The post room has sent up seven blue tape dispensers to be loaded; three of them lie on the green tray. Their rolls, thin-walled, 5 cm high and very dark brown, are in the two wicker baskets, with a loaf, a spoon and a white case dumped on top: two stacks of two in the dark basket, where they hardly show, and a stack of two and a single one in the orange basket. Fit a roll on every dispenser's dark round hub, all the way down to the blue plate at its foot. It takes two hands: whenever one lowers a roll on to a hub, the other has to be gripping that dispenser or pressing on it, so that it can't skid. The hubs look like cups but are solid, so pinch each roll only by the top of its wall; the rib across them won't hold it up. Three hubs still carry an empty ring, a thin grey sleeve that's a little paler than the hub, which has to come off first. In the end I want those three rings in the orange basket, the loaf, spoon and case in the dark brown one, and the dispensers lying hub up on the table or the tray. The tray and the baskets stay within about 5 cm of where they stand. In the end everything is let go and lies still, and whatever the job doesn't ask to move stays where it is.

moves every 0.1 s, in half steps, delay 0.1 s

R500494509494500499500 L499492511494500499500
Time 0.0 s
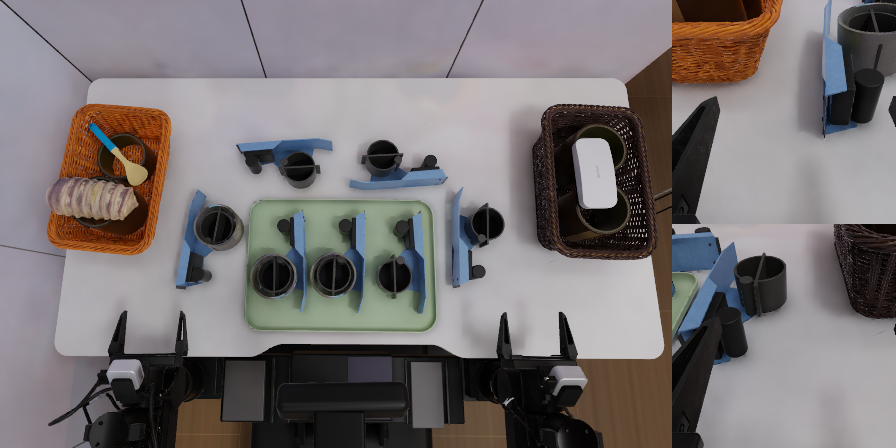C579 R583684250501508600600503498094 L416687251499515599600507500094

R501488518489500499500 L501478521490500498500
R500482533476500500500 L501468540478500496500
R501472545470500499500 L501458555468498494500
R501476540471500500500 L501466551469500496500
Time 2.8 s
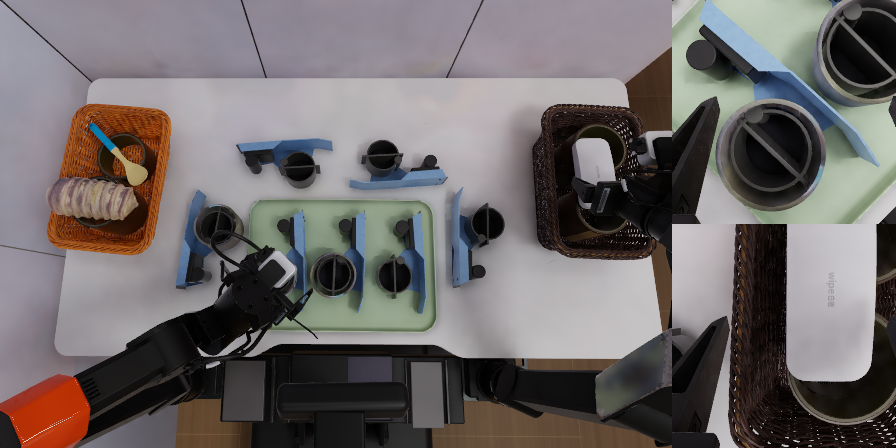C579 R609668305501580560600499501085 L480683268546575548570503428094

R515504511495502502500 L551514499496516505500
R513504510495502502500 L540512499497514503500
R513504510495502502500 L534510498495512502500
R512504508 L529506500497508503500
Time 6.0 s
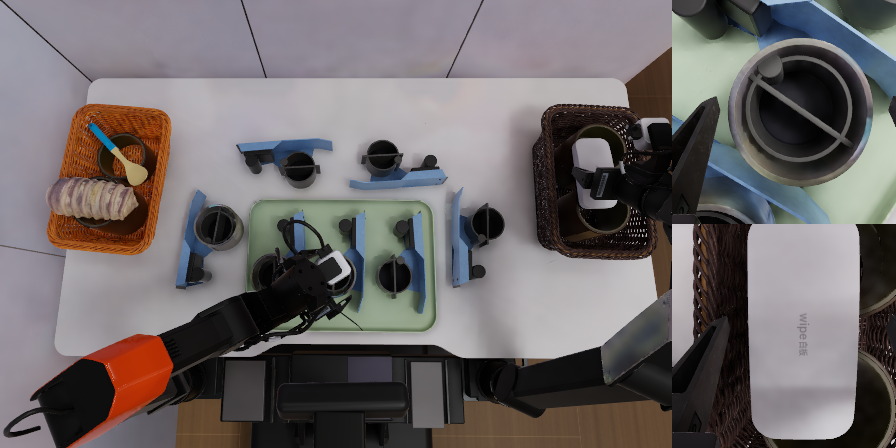C579 R614677312501583556600499500085 L497694267551579533554500416094

R497514501 L500516500
R499514502 L499514502
R497512501 L499508502
R497510501 L499504502
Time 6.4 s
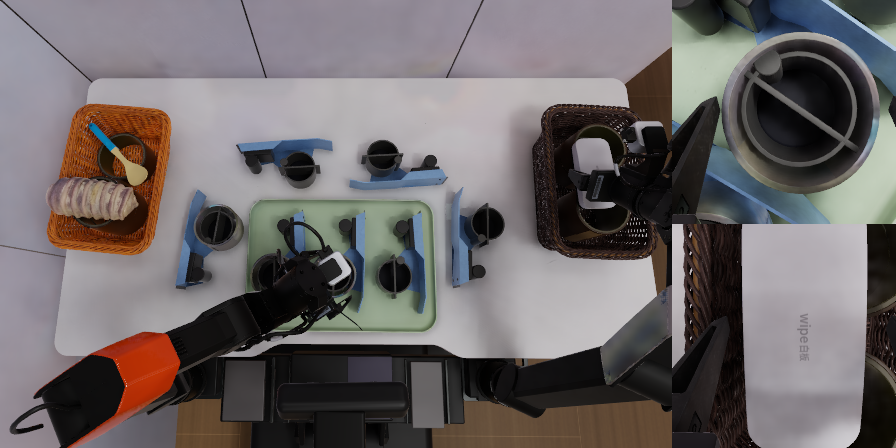C579 R614680312501583555600499499085 L497697267551579533554500416094

R497506501
hold
hold
hold
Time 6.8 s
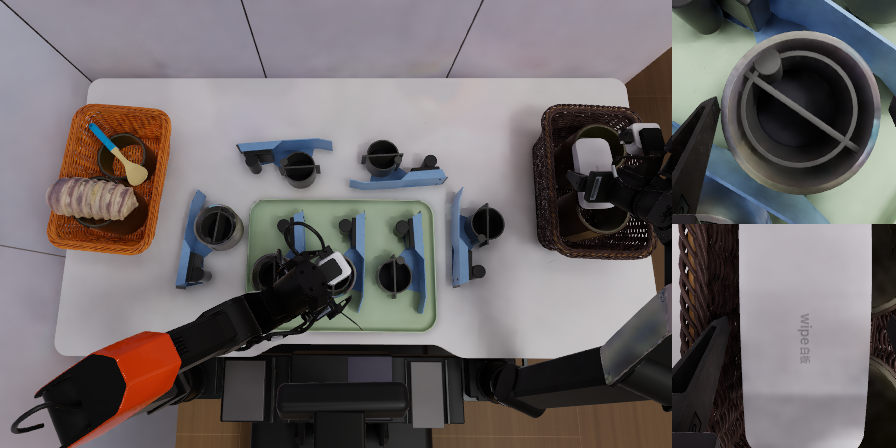C579 R614681312501583555600499499085 L498697267551579533554500416094

hold
hold
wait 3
R500500500500498500460 L500500500500500500460
R500500500500498500460 L500500500500500500460
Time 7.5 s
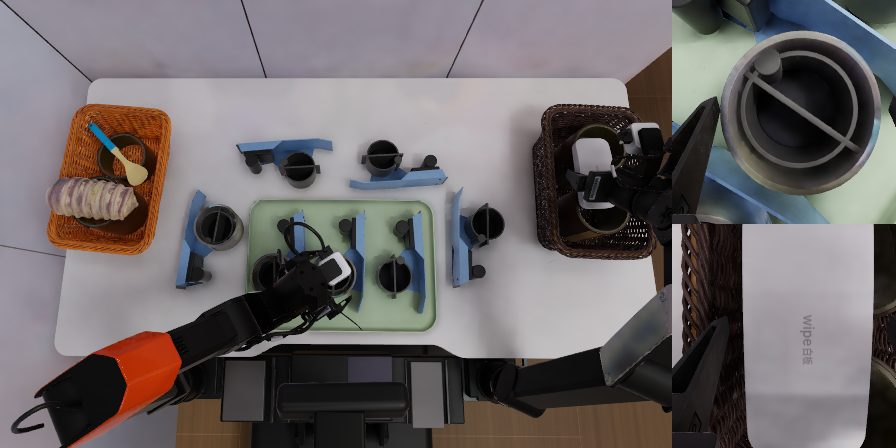C579 R614681312501583556600499500079 L497697267551579534554500416088

R500500500500500500460 L500500500500500500460
R501500498500500500460 L500500500500500500460
R500500500500500500460 L500500500500500500460
R500500500500500500460
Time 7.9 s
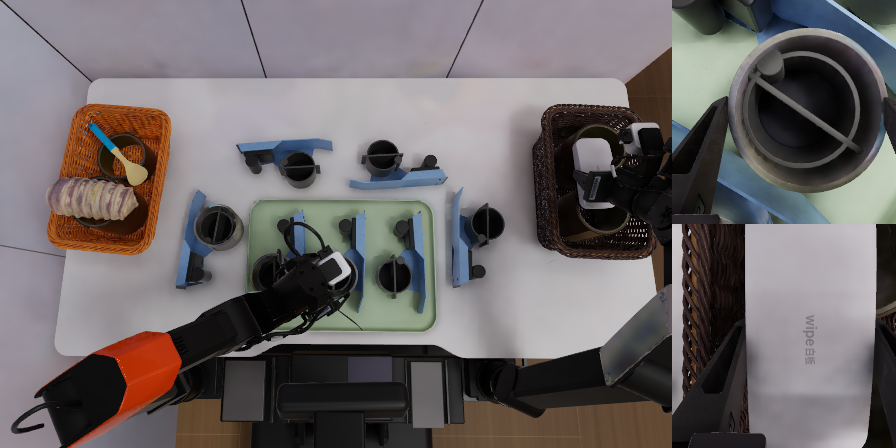C579 R614681312501583556600499500060 L497697267551579534555501416082

R500482500 L501492498
R499466502 L500482500
R478466519 L498458499
R457476535 L500438500
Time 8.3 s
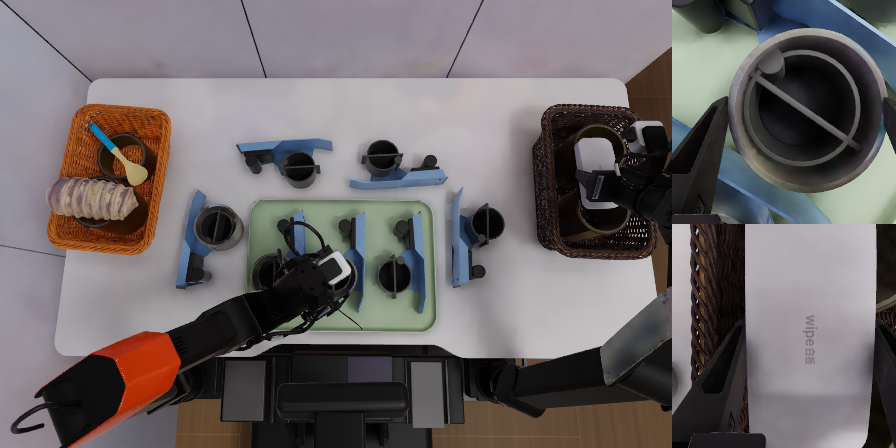C579 R613677312501583555600499499060 L497696267550580533555501416082

R440494543 L504420502
R440504543 L504414502504500495490
R440508543 L491420514504494495490
R440508545 L480426528503490495490
